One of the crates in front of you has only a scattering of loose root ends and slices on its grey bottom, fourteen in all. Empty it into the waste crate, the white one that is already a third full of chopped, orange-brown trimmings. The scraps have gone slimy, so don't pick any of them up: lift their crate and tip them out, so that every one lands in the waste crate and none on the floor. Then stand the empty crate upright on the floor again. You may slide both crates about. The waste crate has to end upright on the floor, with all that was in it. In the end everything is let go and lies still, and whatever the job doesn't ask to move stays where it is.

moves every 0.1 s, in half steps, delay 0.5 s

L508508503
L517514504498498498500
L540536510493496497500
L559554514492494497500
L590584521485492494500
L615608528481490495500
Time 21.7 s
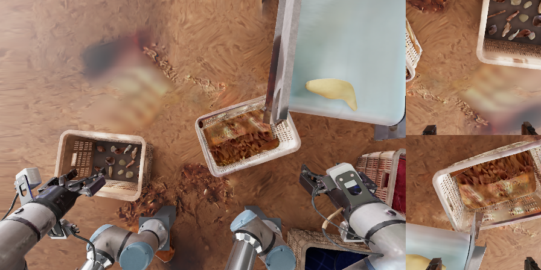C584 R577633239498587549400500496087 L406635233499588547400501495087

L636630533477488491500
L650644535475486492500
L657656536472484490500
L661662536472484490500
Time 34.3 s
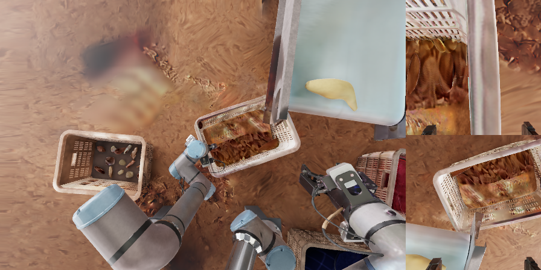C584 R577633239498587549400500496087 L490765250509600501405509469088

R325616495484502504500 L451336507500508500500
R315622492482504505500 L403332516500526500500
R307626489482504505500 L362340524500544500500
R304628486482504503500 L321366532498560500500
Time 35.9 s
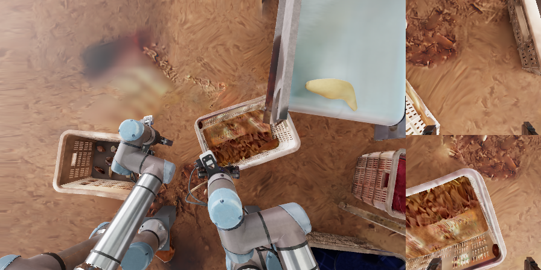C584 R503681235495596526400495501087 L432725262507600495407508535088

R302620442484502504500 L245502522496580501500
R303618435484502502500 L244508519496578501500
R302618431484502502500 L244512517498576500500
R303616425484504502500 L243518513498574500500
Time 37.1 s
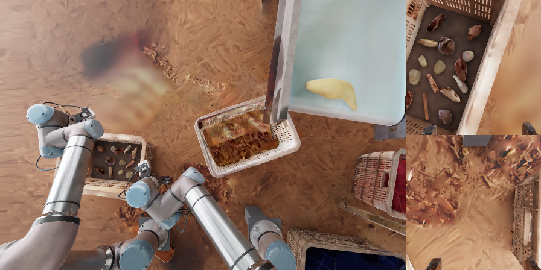C584 R429725214492600506401491506087 L337726271498599490481509598088

R401554431 L370574494500514500500
R426540446 L404562494500508500500
R446530459 L431552496
R466520473 L457536496
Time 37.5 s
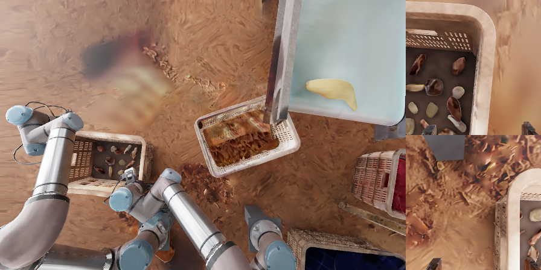C584 R409737202491600502401491507087 L309733272495599490502510600088

R480512485 L475524497
R489508492 L488514498
R495504497 L494508499
R498504498 L496506499
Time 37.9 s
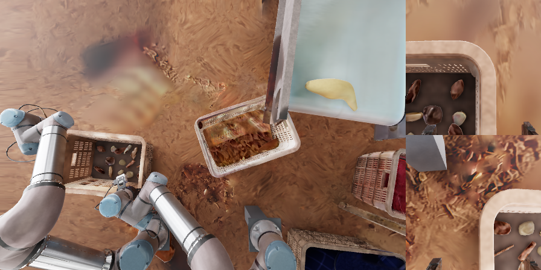C584 R398742196491600501401491508087 L295740271495599490507510599088

L498504500
hold
hold
hold
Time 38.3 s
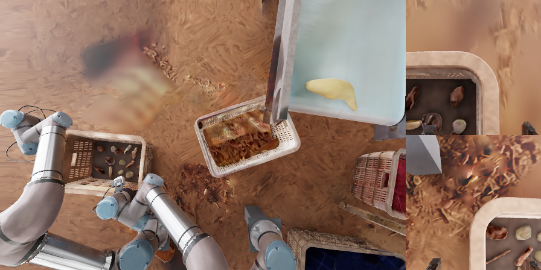C584 R395744193491600501401491508087 L291743271495599491508510599088

hold
hold
R500508502 L498506502
R498516502 L497516507
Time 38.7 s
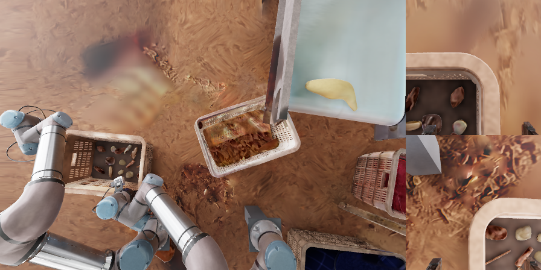C584 R395744193491600501401491508087 L291744271495599490508510599088

R497540505 L493542509
R495564507 L490566514
R495586509 L490588514
R495602509498500502500 L490604512500498502500
R497600507498500502491 L491600509500498502491
R499594504498500502491 L493594505500498502491
R500578502498500500476 L497578505500500502476
R502566502500500500476 L498564502500500500476
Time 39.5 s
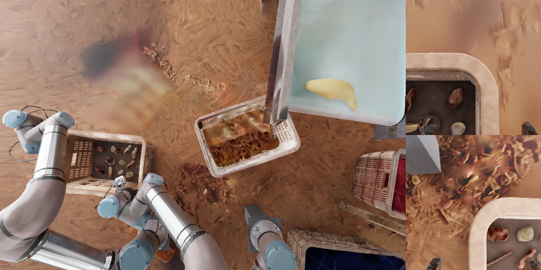C584 R395750193491600501401491508087 L290749272495599490508510599088

R502552502500498500460 L500550502500500500460
R500540502500498500460 L500540502500500500460
R500526502500498500460 L500526500500500500460
R500514502500500500460 L500514500500500500460
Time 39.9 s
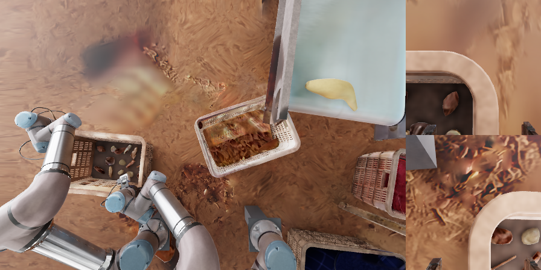C584 R394760194490600500401490508084 L289760273494599490507510599083

R500504502500500500460 L500506500500500500460
R500498502500500502461 L500500500500500500463
R500498502500500502471 L500500498500500500475
R500498502500500500475 L500500498500500500476
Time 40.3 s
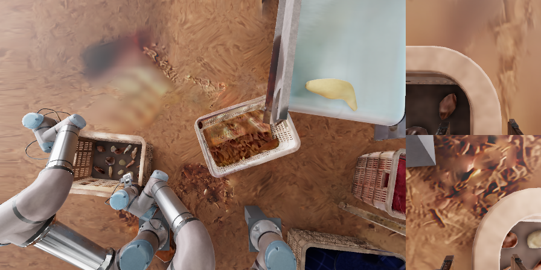C584 R394767194491600500401491507050 L289767273494599490507510599047

R500498502500500500475 L500500498500500500476
R500498502500500500475 L500500498500500500476
hold
R507488507502500498490 L504492497502498498490
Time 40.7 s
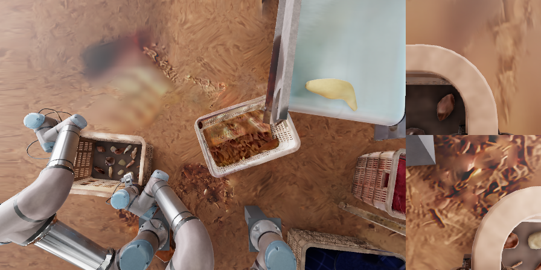C584 R394768194491600500401491507025 L289767274494599491507510599024

R514480512504498497490 L506484499
R535458529509494493490 L516464500509494493490
R555438547515490490490 L523444503512488488490
R581410571522484485490 L537422507522484483490
R602390590527478480490 L546404510527478478490
R620374606531474477490 L556392510531474475490
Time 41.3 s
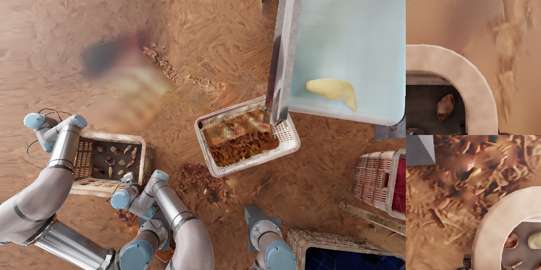C584 R394768194491600500401491507025 L289767273494599491507510599024

R630364617535472475490 L562386511535472475490
R635358622535470475490 L568382510537470475490
R635354626537470475490 L572382510537470475490
R635350626535470475490 L576380509537470475490
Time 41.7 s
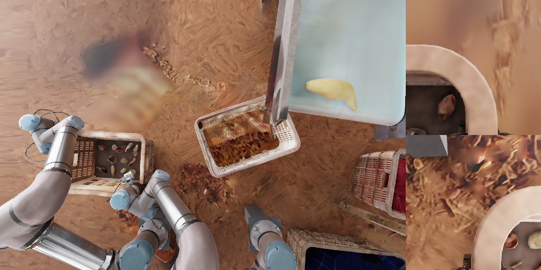C584 R402761200496600506400496502025 L292761274499600497503503600024

R633348626535470475490 L578380509537470477490
R631344625535472477490 L582380510535472477490
R629342625533472477490 L584380510535472479490
R629342625533472479490 L588380510533472479490
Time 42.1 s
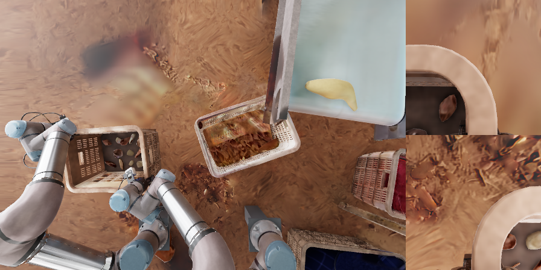C584 R415747212503598519400505491024 L299750275508599509492492599024

R627340625533472479490 L591380511533472479490
R627342625532472481490 L594384511534472481490
R627342627532472481490 L599388512532472481490
R627342627530470482490 L605394513532470481490
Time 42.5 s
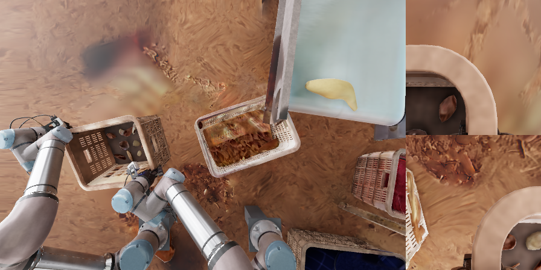C584 R433727230511593535404519480024 L309734276517595527477477595024

R627342627530470482490 L609398513530470482490
R627342627530470482490 L615404514530470482490
R627342625529470480490 L619408513529470480490
R627342625527470480490 L623414515527472480490
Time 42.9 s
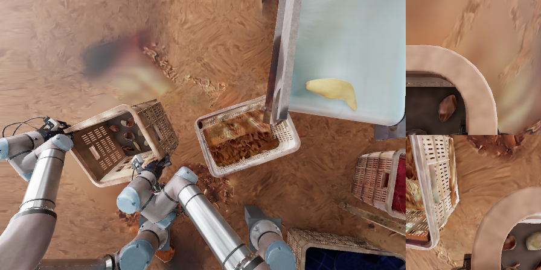C584 R445711243513587547408528472024 L318723277520589540465469588024

R625340626527470480490 L627418514527472480490
R625338624527470480490 L634420515527472480490
R623338622527470480490 L635422515527470480490
R622334620527470480490 L641424514527470480490
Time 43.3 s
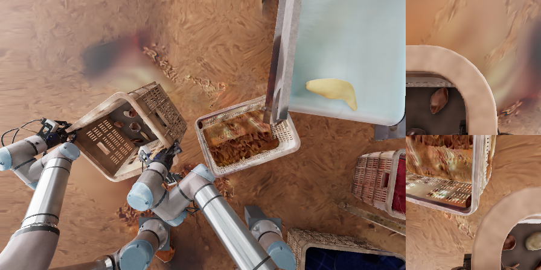C584 R462690260512579560416540464024 L333710278521581554450461577024

R622332620527470480490 L645424513527470480490
R620330618527470480490 L652428515527470478490
R620330616527470480490 L656432514527470478490
R614340607525472480490 L654440514525470478490
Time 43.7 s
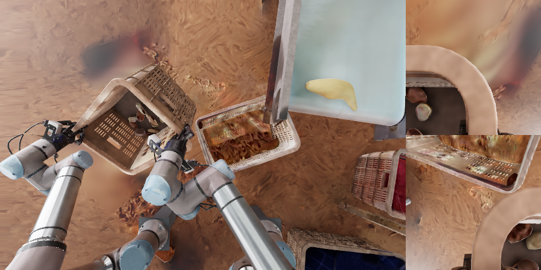C584 R477672276511571570424551459024 L348701280520573565438458566024

R607352600523472480490 L649448513523472480490
R595372583522476483490 L635460509520476483490
R583392571518478485490 L620468507518478485490
R564416553514482488490 L596478504514484488490
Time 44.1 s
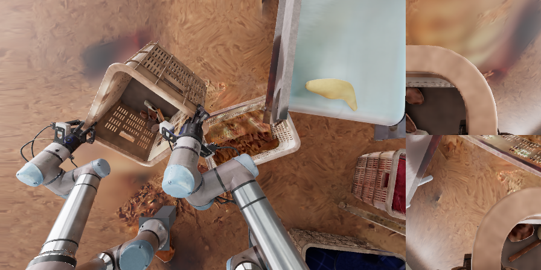C584 R490656288507564577433560456024 L363694282517565574428457555024

R548436540513486490490 L573484504511488490490
R532454524509492495490 L547488503507492493490
R520468513506496497490 L529492502505496495490
R511478506 L516492502
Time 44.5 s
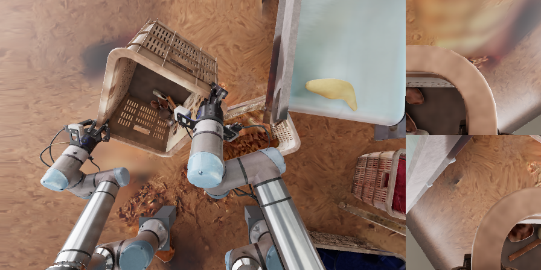C584 R504637302502556583444570455024 L383688284512556582418459540024

R506484501 L508494501
R504488499 L504494499
R502490500 L502496500
R502490500 L500496500
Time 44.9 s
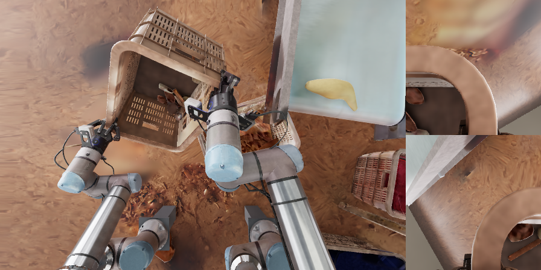C584 R509632306500553585449573455024 L391687284510553584415461535024

R502492500
R500494500
R500496500
hold
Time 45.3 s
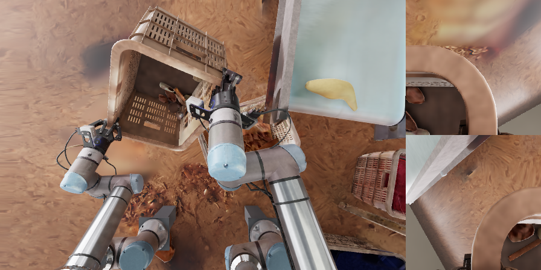C584 R510630307500552585450574455024 L392686284510552585414461534024

hold
hold
hold
hold
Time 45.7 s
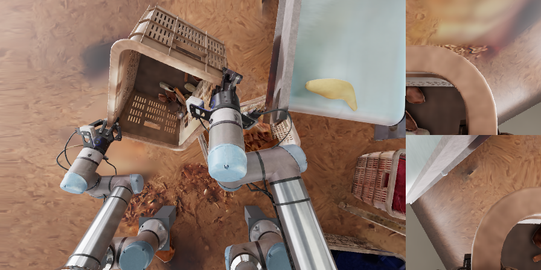C584 R510629307500552586450574455024 L392686284511551585414461534024

hold
hold
hold
R507496509500498498490 L508500499500496500490
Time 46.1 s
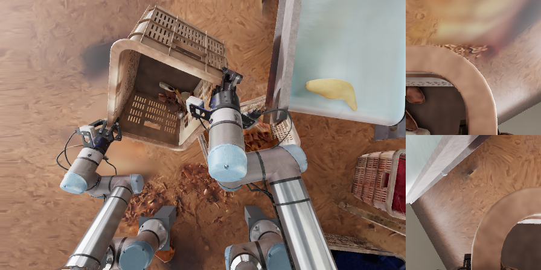C584 R510629307500551586450574455024 L392686284511551585414461534024

R513492518500496498490 L516500500
R531484546499490496490 L545498502500488498490
R546478570499484494490 L569498504497484496490
R569472603501476492490 L610502506499474492490
R587466629501468490490 L644506506499468490490
R601466639504464487490 L673516506502464488490
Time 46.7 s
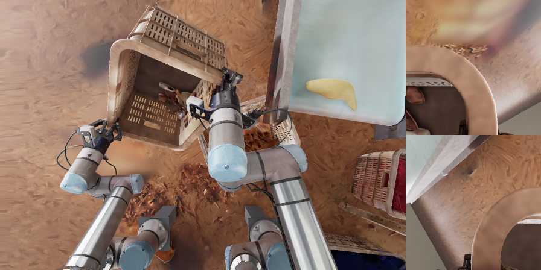C584 R510629307500551586450574455024 L393685284510551585414461534024

R607468640506462487490 L691522505506462487490
R613472615514462486490 L699538506514464488490
R618476588520464487490 L701550506523464489490
R619482523533472489490 L684564504535472491490
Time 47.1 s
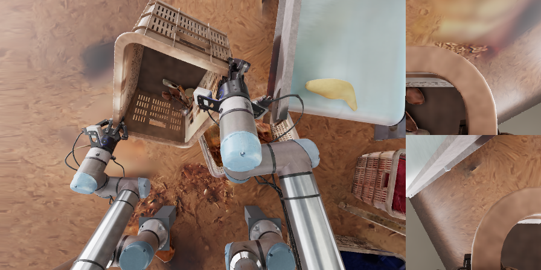C584 R515626315496551586454575453024 L401685285506551586412463528024

R617484467543478492490 L666574502546480493490
R600488409548490493490 L629572496548492493490
R584484369548500493490 L600566492548500493490
R565482345544506494490 L571552486542506494490
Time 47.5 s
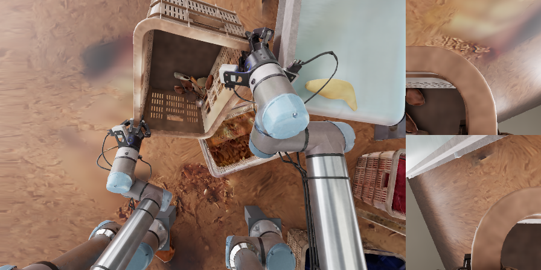C584 R530621332484549586467579449024 L425688286494549587406468511024

R549480335540512494490 L550540485538512495490
R537480335536514497490 L536526485534514497490
R531482338532514497490 L526518486532514497490
R526486345532514499490 L521510489532514499490
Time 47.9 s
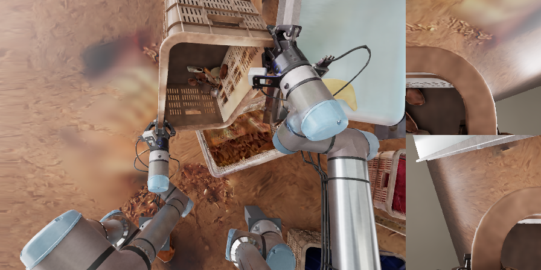C584 R543618328479534592474588461024 L445696287489532594405470499024

R525490349530514500490 L519506491531514502490
R523494353531512502490 L515500492533512501490
R526498355533512501490 L515496492533510503490
R526500357533510503490 L513488490533508505490
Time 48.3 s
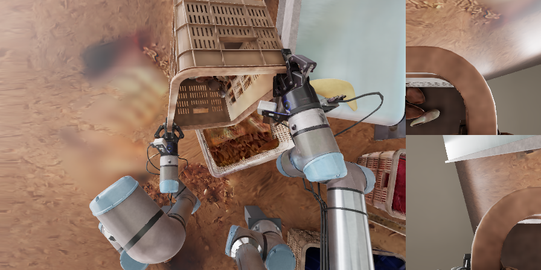C584 R549615308484518597474594478024 L451700285494517598404473499023

R528504357535508505490 L512482488535506507490
R533504362536504509490 L510468482536502509490
R538504367538500511490 L507456477538498511490
R543500379536494513490 L505440465536494513490
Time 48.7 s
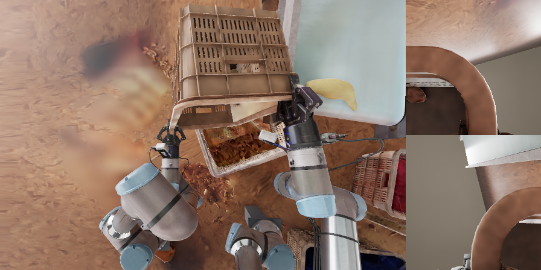C584 R552613290489505599473596492024 L453700284500504600404473501024

R549496390536490515490 L504428457536488515490
R555486403534486513490 L507412449535484515490
R558478413532482514490 L510402442533482516490
R564466422530482512490 L516392441530480514490
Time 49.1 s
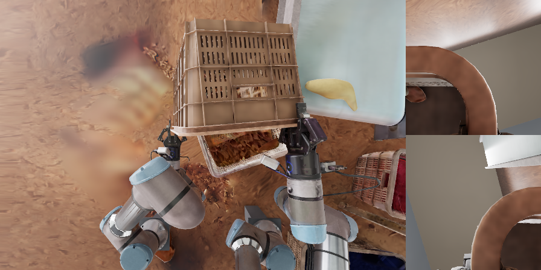C584 R556613274492490599471595507024 L455697283503489599405470499024

R567458430528482510490 L522388440530480512490
R567448434525484508490 L531384445528482510490
R569440433525486506490 L537384448527484508490
R567432434525488505490 L542382454527486506490
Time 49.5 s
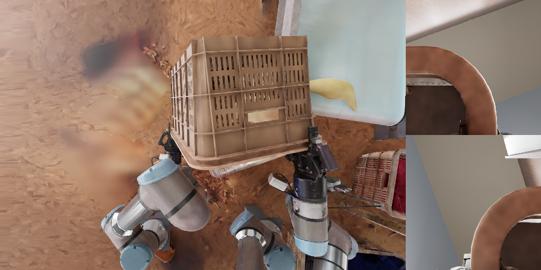C584 R561611262489475596465592520025 L456689278500475597406466492024

R565424432525490505490 L546380457529488504490
R562414428527492502490 L547374461529490502490
R560406425527492502490 L547368465529492502490
R557398419529494502490 L546360467531494502490
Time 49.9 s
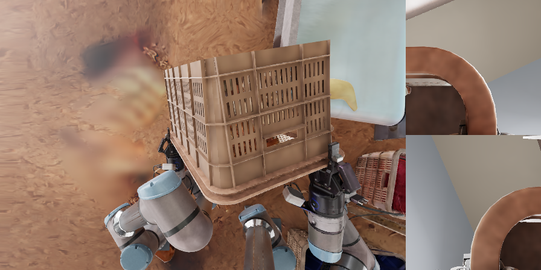C584 R569605252484462591460587529025 L459676271495463593409463480024

R553392416531494504490 L544352471533496501490
R548390414531496504490 L541346476533498503490
R544390413533496503490 L538344480533498503490
R537402422531498504490 L532356485531498504490
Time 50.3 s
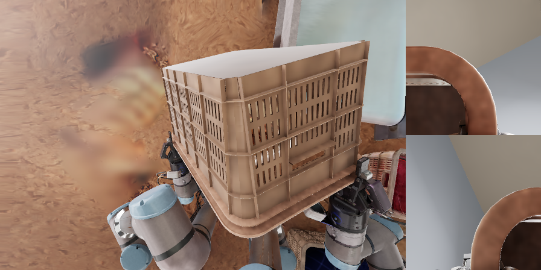C584 R578594243480451585457582538025 L465659265490451586411465470024

R531414433527498504490 L527370490527498504490
R523434448521500503490 L519396493521500503490
R517450461517500504490 L514420496517500504490
R510466474510500503490 L510446499510500503490
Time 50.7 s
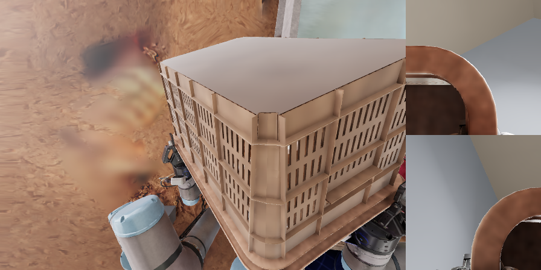C584 R583582235479441578456577546025 L469644262490441580412469465024

R508480485507500503490 L508466499507500503490
R505490491 L506482501
R504496497 L504490501
R501506504498498502490 L502506502498500502490
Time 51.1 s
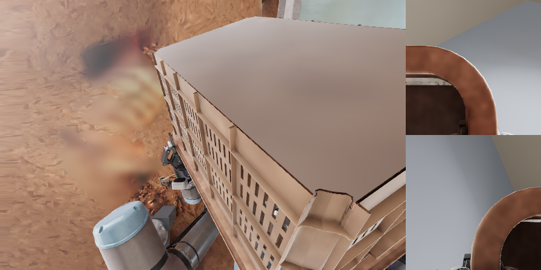C584 R587571226480432571455571555024 L473627260490431572412472461024

R499514510496498501490 L500522502496500501490
R492538527488498500490 L494556503488500500490
R486562544482498499490 L491590505482500499490
R477590564474500500490 L481626511474500500490
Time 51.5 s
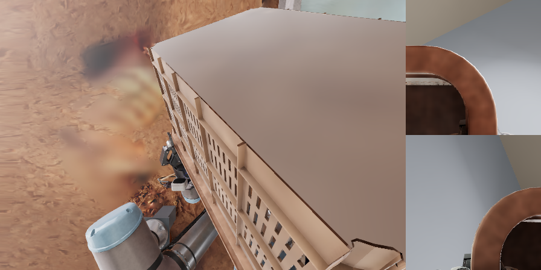C584 R588569224480430569455569557024 L473624260490429570412473461024

R467610579468500501490 L472654514467500499490
R458622589466500501490 L464666519464500499490
R451626594464502501490 L459668524464502499490
R445626595464502501490 L454664529464502499490
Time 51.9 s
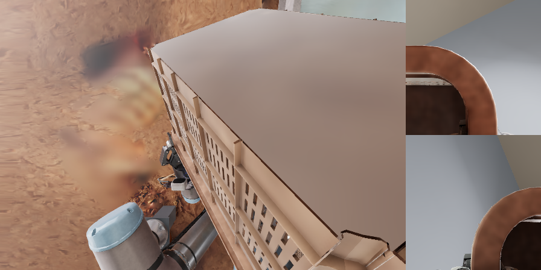C584 R587571226479432571455571555024 L472627260490431572412473461024

R440624591464504501490 L448658534464504501490
R436620588464506501490 L445652540465506499490
R432616587465508499490 L444648546465508499490
R427608583465510497490 L445646554465512497490
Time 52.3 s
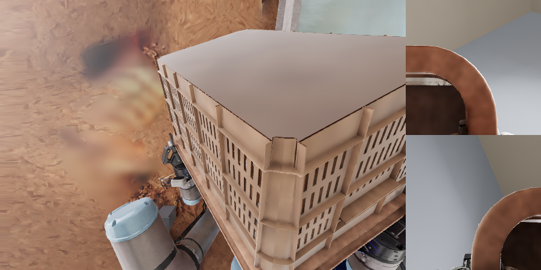C584 R583582234479441578456577547024 L469643262489440579412469465024

R425602581465514495490 L448644560465514495490
R421590584462516491490 L457646567465518493490
R420582588458520490490 L462646572462520489490
R421570610451522485490 L472644573456520486490
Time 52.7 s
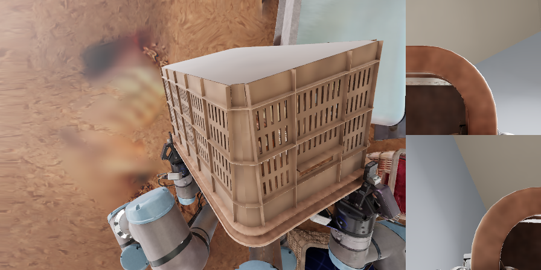C584 R575597246481454587458584535025 L463664266491454588410465473024

R422560630447522481490 L476642574451518483490
R428548662441516480490 L479622562445510484490
R432536686438508479490 L479602548443504484490
R440528690443500482490 L477574534446496488490
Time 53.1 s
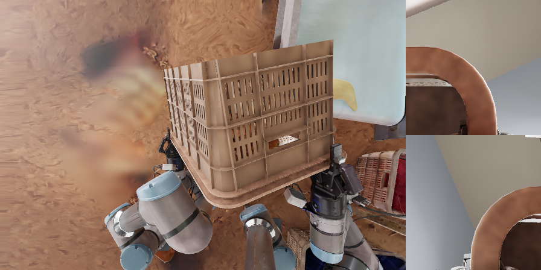C584 R567605254484463592461588528025 L458678273496465593408464482023

R448522687448494487490 L475550522450490491490
R459520664456490492490 L476530514459488496490
R466520642465490495490 L477518507465488499490
R475518609473492498490 L480510505474490500490
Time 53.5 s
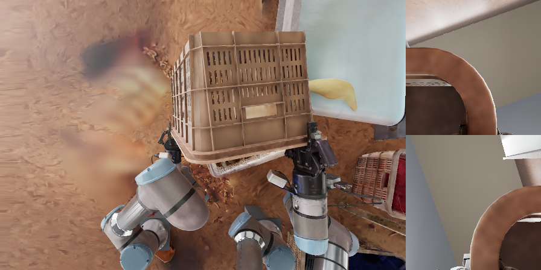C584 R558611271491486599468594511025 L456695282502486599405469498023

R482516583480492499490 L484506504482492501490
R488514554488496500490 L490504503488494502490
R493512533492496499490 L492504503492496501490
R497510519 L496502501
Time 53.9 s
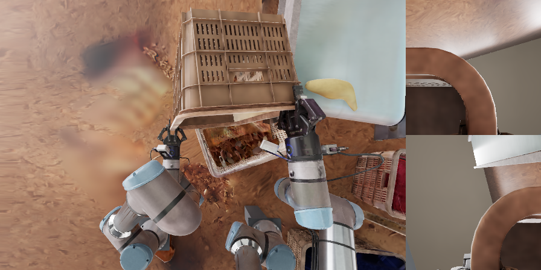C584 R552613293488507599473596490024 L453701284499505600404473501024

R497508510 L496502501
R499508506 L496502501
R499506504
R498506502
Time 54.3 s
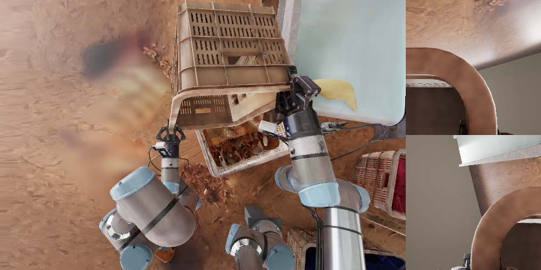C584 R550614302486514598474595483024 L452701285496512599404473500024

R500504500
hold
hold
hold
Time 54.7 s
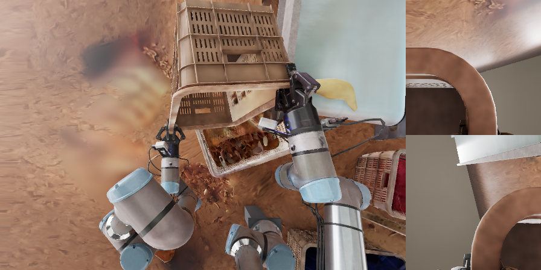C584 R550615303485515598475595482024 L452701285496514599404473499024

R494504503498502502490 L490496499500502502490
R489504506497502505490 L480490501499502504490
R472510514491504509490 L448478501493504507490
R456514520488506514490 L419462501488504512490
R430524532480508519490 L377444501480508517490
R411532539475510524490 L343430502475510522490
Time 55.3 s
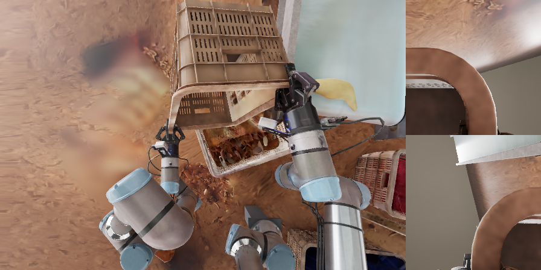C584 R550615303485515598475595481024 L451701285495514599404472499024

R389548544469510527490 L312422503469512527490
R373560546464512529490 L294420501464514529490
R357584545458514530490 L280428499458516530490
R347602544454516531490 L269438499454516529490
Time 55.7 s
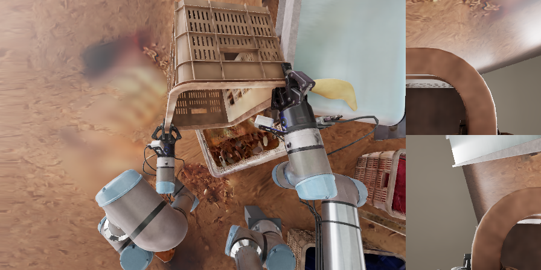C584 R546616305486518597470593478024 L444698285496517598405469502024

R340628537449518527490 L271464496447518526490
R335650532445518526490 L275488496445518524490
R340670525443518522490 L289518492442518520490
R343684520442516518490 L303544490442518516490
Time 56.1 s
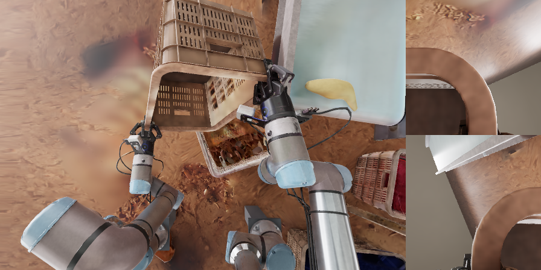C584 R533623310488530595459585468023 L422689287498530595410459511024

R351696515441514514490 L319568490443516512490
R358702510443514510490 L331584490443514508490
R364708509443512508490 L341600492442512506490
R368712507442512506490 L348610494442512504490
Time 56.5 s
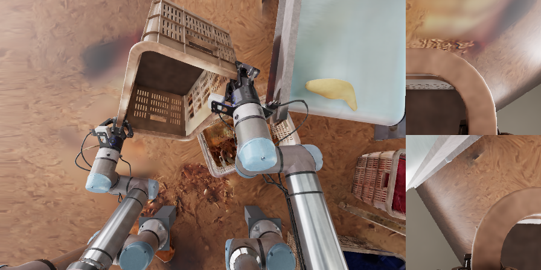C584 R515638315490548587447571454023 L394686287499550587416452527024

R370714507442512506490 L354616497442510504490
R372714506442510504490 L356620498442510502490
R373716504442510502490 L361626500442508502490
R375716504442510502490 L363630500442508502490
